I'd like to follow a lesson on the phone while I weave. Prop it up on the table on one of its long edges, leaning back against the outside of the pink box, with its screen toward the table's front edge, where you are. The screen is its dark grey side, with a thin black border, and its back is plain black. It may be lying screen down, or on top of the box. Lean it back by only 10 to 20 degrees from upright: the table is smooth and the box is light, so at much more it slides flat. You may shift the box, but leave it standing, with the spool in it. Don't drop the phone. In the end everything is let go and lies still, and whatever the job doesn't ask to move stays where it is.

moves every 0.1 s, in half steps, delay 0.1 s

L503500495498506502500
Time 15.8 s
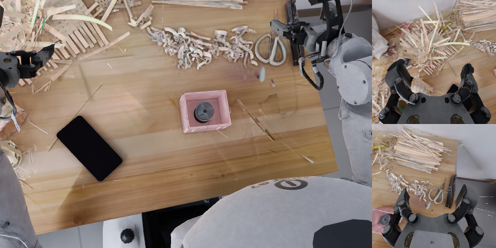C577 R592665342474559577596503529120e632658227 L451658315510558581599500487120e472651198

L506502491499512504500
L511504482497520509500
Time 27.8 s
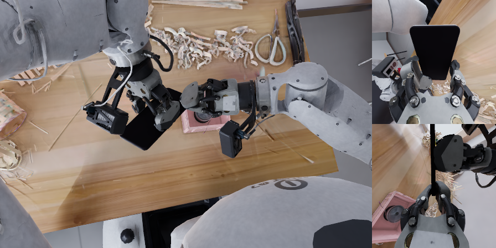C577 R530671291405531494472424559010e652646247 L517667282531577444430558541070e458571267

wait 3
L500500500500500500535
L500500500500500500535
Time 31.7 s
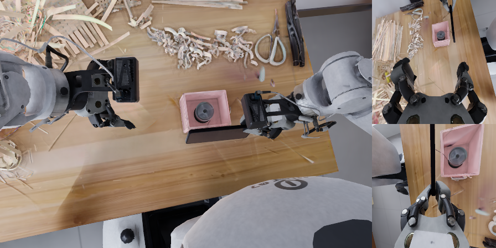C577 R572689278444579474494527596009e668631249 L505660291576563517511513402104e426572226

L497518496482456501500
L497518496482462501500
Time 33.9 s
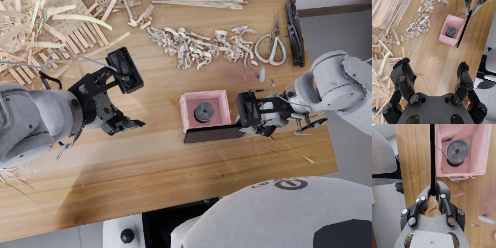C577 R571697280445578471493530595009e666632252 L503665291564569534549498413104e425575220

R499506504
R500506500
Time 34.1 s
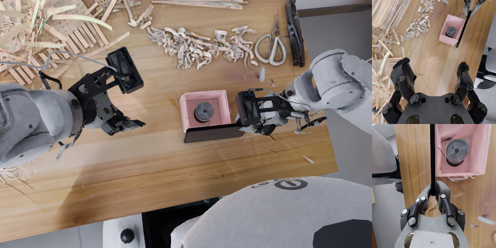C577 R571697281445578471492530595009e666632253 L503665291564569534549498413104e425575220

R502506498
R502506498
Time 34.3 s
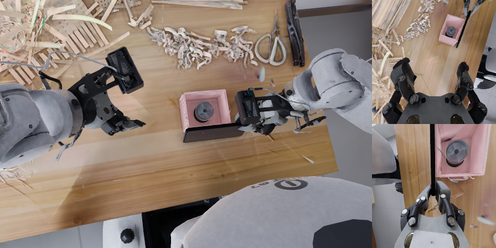C577 R571697281444578471492530595009e666632253 L503665291564569534549498413104e425575220

R504506497
R504506497
R504506497
R504506497
R504506497
R504506497
R504506497
R504506497
R504506497
R504506497
R504506497500500498521
R504506497500500498521
R502504498500500498517
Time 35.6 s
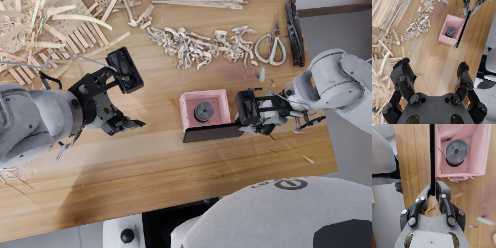C577 R571697281445578471492530595019e666632253 L503665291564569534549498413104e425575220

hold
hold
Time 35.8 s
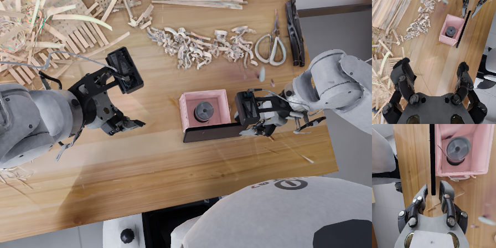C577 R572698280445579471492530595029e666632253 L503665291564569534549498413104e425575220

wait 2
R502494502
R507488503
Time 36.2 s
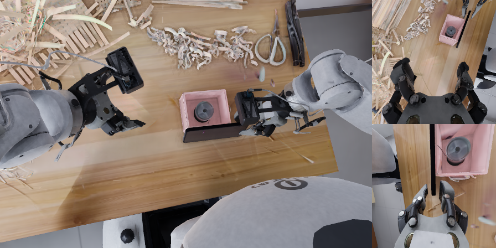C577 R571697280445578471492530595029e666632253 L503665291564569534549498413104e425575220

R516480509
R521472515
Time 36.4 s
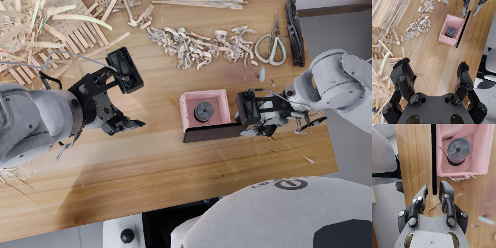C577 R572696280445578470492530595029e666631253 L503665291564569534549498413104e425575220

R526460518
R530450519
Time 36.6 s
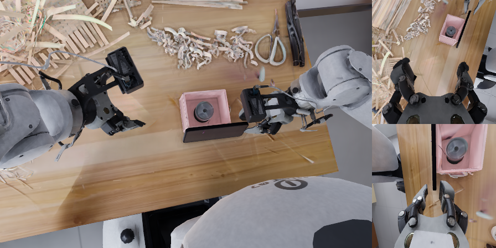C577 R574693281445578470492531595029e668629253 L503665291564569534549498413104e425575220

R532442521
R532438523
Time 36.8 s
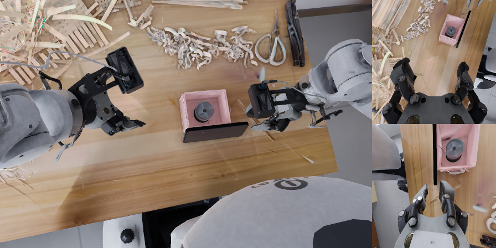C577 R577688283445578470492531595029e670626254 L503665291564569534549498413104e425575220

R528442519
R524448518
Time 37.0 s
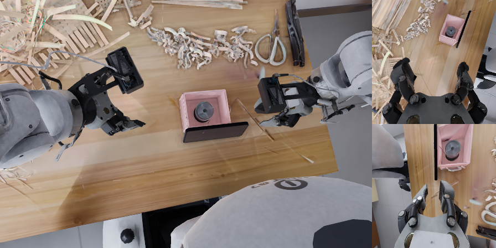C577 R580682284445578470492531595029e672622254 L503665291564569534549498413104e425575220

R519460513
R514470512
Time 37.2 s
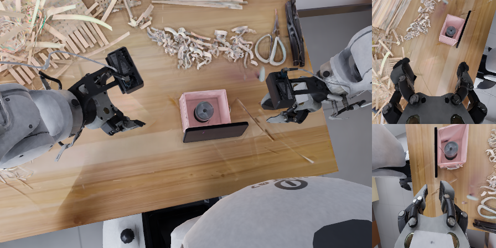C577 R582678285445578470492531595029e674619254 L503665291564569534549498413104e425575220

R507486507
R503494504
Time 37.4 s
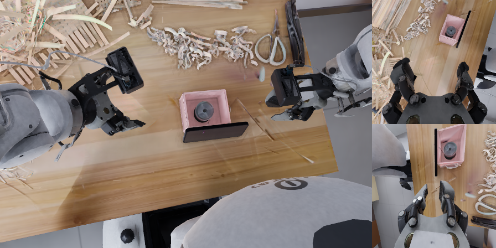C577 R583675286445578471492530595029e675617255 L503665291564569534549498413104e425575220

Re503490504
hold
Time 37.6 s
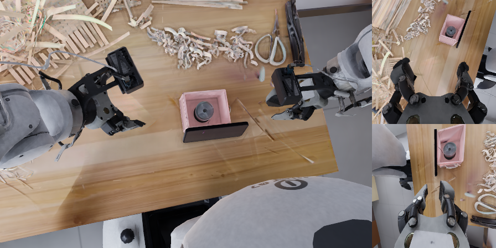C577 R583675286445578471492530595029e675617255 L503665291564569534549498413104e425575220

R503500504
hold
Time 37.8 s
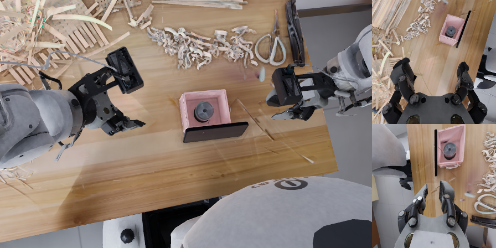C577 R583675286445578471492530595029e675616255 L503665291564569534549498413104e425575220

hold
hold
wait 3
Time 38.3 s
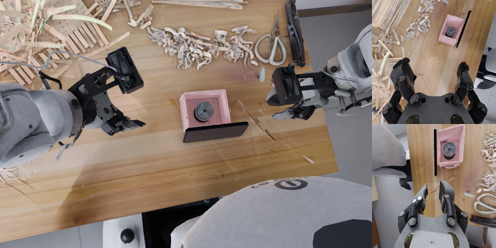C577 R583675287445579471492530595029e675616255 L503665291564569534549498413104e425575220

hold
hold
